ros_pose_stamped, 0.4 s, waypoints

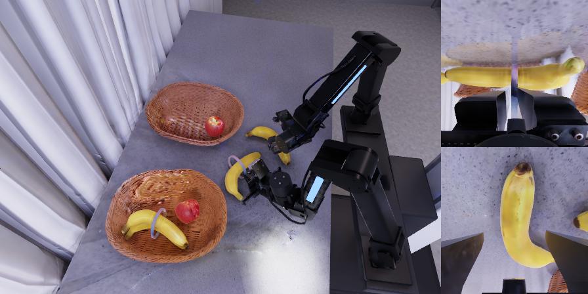R 265 -115 54, 20 -35 -91, 87 49 1, 71. L 386 26 46, 70 -58 -42, 64 77 0, 9. Camera 407 532 958, 7 -55 -83, -99 -13 0
right_pose: {position: {x: 0.2653, y: -0.1148, z: 0.0544}, orientation: {x: 0.493, y: 0.845, z: -0.102, w: 0.181}}
right_gripper: {position: 0.0712}
left_pose: {position: {x: 0.3863, y: 0.0261, z: 0.0457}, orientation: {x: 0.286, y: 0.792, z: -0.182, w: 0.507}}
left_gripper: {position: 0.0088}

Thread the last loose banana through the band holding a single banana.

right_pose: {position: {x: 0.2727, y: -0.1234, z: 0.0151}, orientation: {x: 0.492, y: 0.846, z: -0.098, w: 0.181}}
right_gripper: {position: 0.0725}
left_pose: {position: {x: 0.3862, y: 0.0262, z: 0.0459}, orientation: {x: 0.287, y: 0.792, z: -0.183, w: 0.507}}
left_gripper: {position: 0.0000}
